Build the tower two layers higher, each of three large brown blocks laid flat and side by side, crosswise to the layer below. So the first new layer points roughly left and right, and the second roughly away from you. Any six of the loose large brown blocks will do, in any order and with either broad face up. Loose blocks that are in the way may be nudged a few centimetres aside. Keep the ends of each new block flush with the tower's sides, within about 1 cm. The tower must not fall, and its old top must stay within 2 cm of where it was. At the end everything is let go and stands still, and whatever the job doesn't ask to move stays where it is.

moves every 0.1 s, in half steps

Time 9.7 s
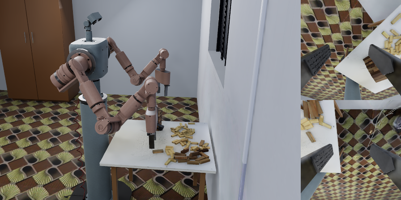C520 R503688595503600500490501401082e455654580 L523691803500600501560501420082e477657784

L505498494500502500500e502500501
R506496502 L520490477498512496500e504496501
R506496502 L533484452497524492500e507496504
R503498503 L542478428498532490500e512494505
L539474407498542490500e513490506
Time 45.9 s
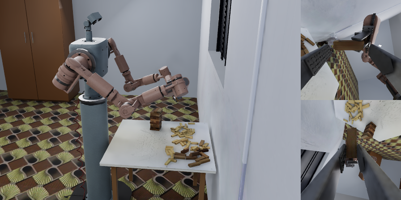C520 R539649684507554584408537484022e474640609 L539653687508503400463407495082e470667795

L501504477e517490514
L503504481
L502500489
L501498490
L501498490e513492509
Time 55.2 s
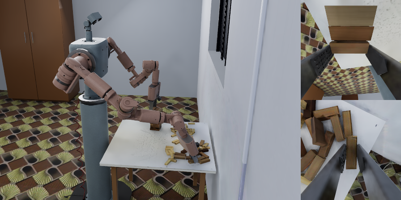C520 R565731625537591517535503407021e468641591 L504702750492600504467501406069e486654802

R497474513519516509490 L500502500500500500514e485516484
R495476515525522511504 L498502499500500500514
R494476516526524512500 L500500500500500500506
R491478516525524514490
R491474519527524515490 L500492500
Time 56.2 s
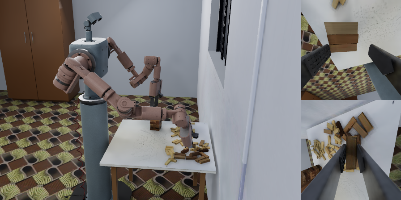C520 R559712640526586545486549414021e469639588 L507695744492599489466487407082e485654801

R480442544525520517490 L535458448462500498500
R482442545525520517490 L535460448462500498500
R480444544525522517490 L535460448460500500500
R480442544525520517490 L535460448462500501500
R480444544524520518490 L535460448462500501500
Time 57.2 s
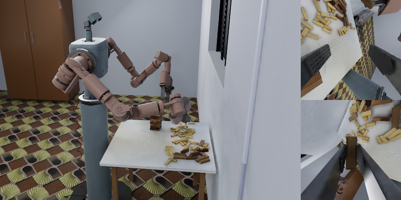C520 R550681663522566572436565459021e466643586 L525672716491566426463429441082e482657804

R482442545524518521500 L532460448461500503500
R480444544524518521490 L532460448461500503500
R479442545524518521490 L533460447461500503500
R479442545524516521490 L532460448462502501500e501498487
R481442547524516521490 L532458448460502500500e503494487
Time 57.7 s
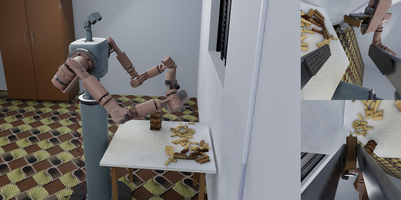C520 R545666675523554581418555487021e464646587 L533662701489535407462412471082e481658799

R481444547523516522490 L533462449461500503500
R480448541524516524490 L529462454461500503500
R483454535526516522504 L525464458461502503500
R489470525518510516490 L518476470469502502500
R493482515512506513493 L509484481479500503500e511488496
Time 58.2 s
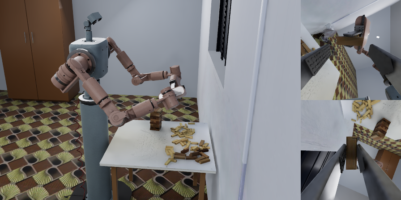C520 R541654684525542587408539508022e462651590 L539653691488503401463407502082e482655793

R496492507506504508493 L502490491489500501500e506494508
R497498503502502501493
R500500500
hold
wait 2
L499500492
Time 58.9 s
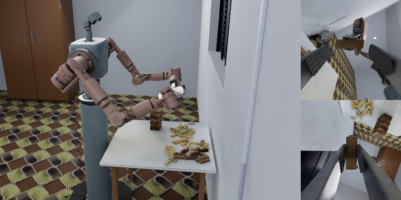C520 R541653685526540588407536510022e461652590 L540653691488500401464407505082e483654793

L500500482
L500498479
L499496480500500503500
L497498479e508494507
L497500479e509492508
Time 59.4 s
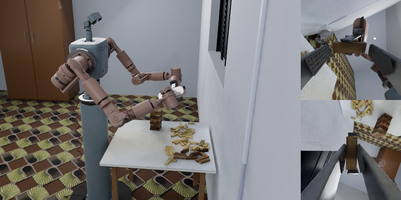C520 R541653685526540588407536510022e461652590 L539652685488499401465407505082e484653792

L498502490
L498502493
L498500490
L498500493500500500479
L500500497500500500479e506494508
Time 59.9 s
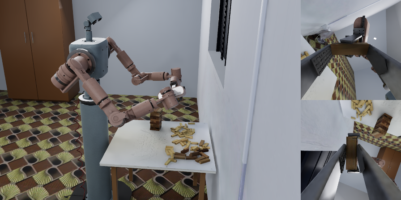C520 R541653685526540588407537510022e461652590 L539652683488500401465407505069e484652792

L500500500500500500491e506494508
L500500500500502500493
L500500500500500500493
L500500500500500500493
R499500502500500500536
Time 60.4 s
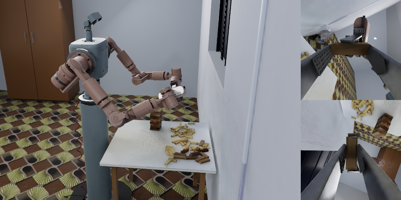C520 R541653685526540588408537511032e461652590 L540652683488500401464407504068e485652793

R499500502500500500536
R500500500500500500514
hold
hold
hold
R498496493 L502496507
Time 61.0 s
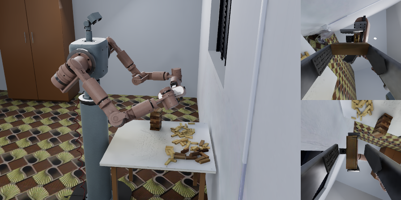C520 R541653685526540588408537510056e461651590 L540653683488500401464407504068e485652793

R498492487 L501490514
R494486482 L503486521
R494484476 L503484527
R494486476 L503486527
R496486478 L503488524e505498531
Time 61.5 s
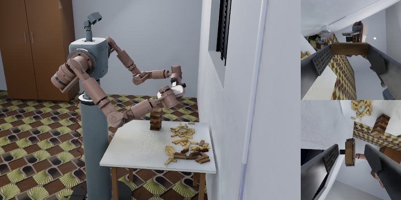C520 R539650680526540588407536510056e460651587 L540648689488500401464407505068e486652797

R498492487 L502494513e506498524
R501498496 L500500506
hold
hold
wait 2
R497512503497498497500e500500500
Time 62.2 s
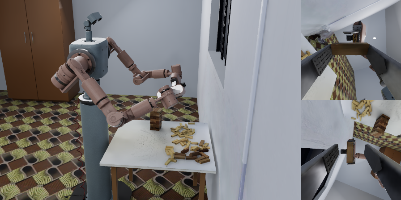C520 R539649679526540588408537510056e461650586 L540648690488500401464407505068e486652799

R492546512484494494500e503498503
R488592516466488487500e505494507
R483630517453482481500e509492508
R477658509442474476500e509490511
R474674491431466472500e514486512
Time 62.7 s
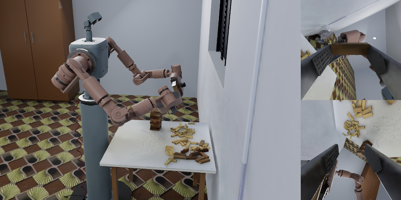C520 R535680681521568570416550477056e462649587 L540648690488500401464407505068e486652799

R476676466425460467500e514484512
R482666442421454463500e513484509
R490650420419450465500e513482509
R502624406424448466500e513482506
R514594401428448467500e512482505
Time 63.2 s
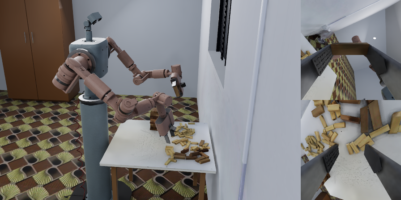C520 R532720662528594520458531415056e465644590 L540648690488500401464407505068e486652799

R523564406434452472500e512482505
R527538420446458477500e512484505
R524520442459468483500e509488502
R516510466477482490500e506492502
R506502490493494496500e502496501
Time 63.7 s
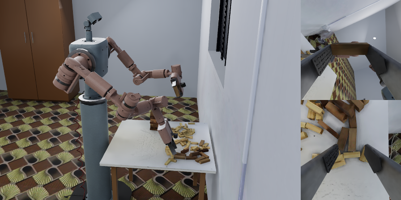C520 R537728646541591495488500401056e467641590 L540648690488500401464407505068e486652799

hold
hold
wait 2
L487506497505504494490e502498501
L449524495518518479490e507492504
L403552498533534459490e515484507
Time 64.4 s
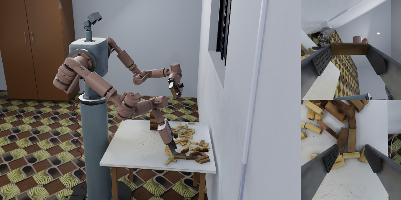C520 R537728646541591495488500401056e467641590 L533652689480510403455411500068e487650800

L376582514547548443490e519476511
L369612548559560429490e525468514
L387628587566566424490e528464514
L421628625570568423490e526464512
L457610648571566424490e525464511
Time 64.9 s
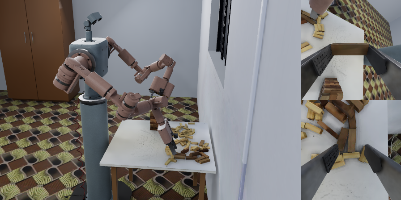C520 R537728646541591495488500401056e467641590 L505682710463577448409459503068e493643803

L494582656567560429490e522466511
L519548646558552436490e518470510
L533522624550542445490e515474510
L530504587537530461490e512480505
L519496551520518477490e507488504
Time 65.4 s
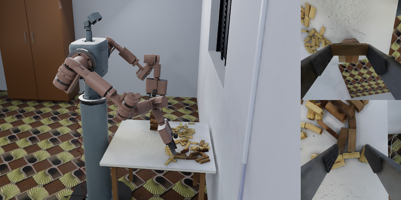C520 R537728646541591495488500401056e467641590 L509691741497600498405498531068e497636805

L509496521508508491490e502496504
L503500505
hold
hold
hold
R501502498500500500460
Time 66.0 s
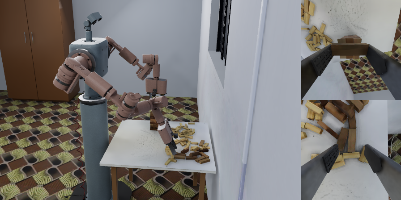C520 R538728646541591495488500401045e467641590 L510691743500600500406499533068e497636805

R504502498500500500460
R503504500500502500473
R503504500500502500486
R504502501
R506502500
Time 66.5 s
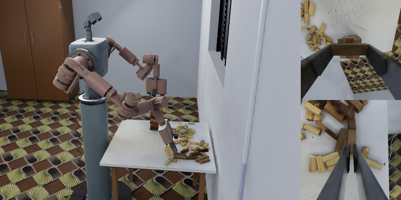C520 R538728645541591495487500401005e468641591 L510691743500600500406500533068e497636805

R506502500
R503504500
R503502500
R503502500
R503502500
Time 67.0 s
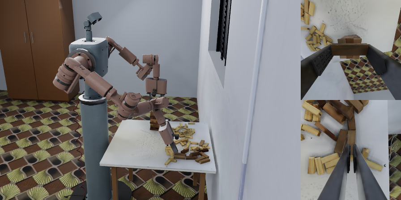C520 R539729645541591494487500401005e468641591 L510691743500600500406500533068e497636805

R504502498
R506504500
R504504501500502500500
R504502501
R503502500
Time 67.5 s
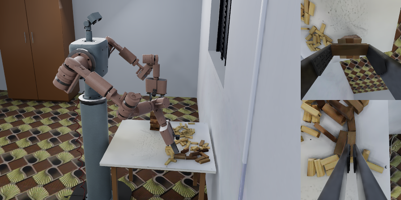C520 R540730645541591494487500401005e468641592 L510691743500600500406500533068e497636805

R503502500
R503502500
R503502500
R504504498
R506504500
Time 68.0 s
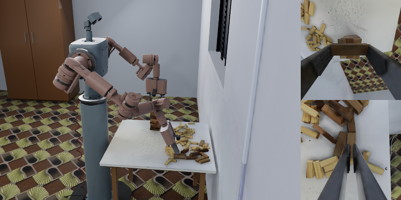C520 R541730645541591494487500401005e468641593 L510691743500600500406500533068e497636805

R503504500500502500500
R503502500
R503502500
R504502501
R506504500
